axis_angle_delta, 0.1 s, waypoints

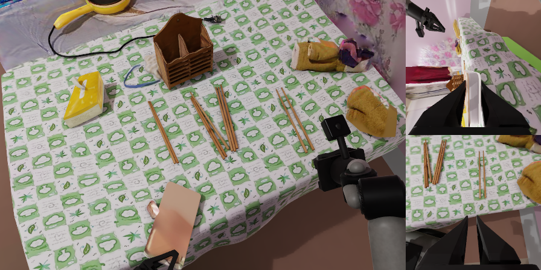R 417 -343 111, 56 15 -81, 26 -97 0, 17. L 233 -6 18, 71 -66 -25, -19 17 -97, 26. Camera 116 -73 809, 47 -1 -88, -2 -100 0

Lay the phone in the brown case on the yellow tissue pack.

right position: 0.1 0.0 0.0; rotation: -0.04 0.90 -0.44 0.7; gripper: 1.8
left position: 0.0 0.0 2.0; rotation: 0.04 1.00 -0.07 1.0; gripper: 0.0
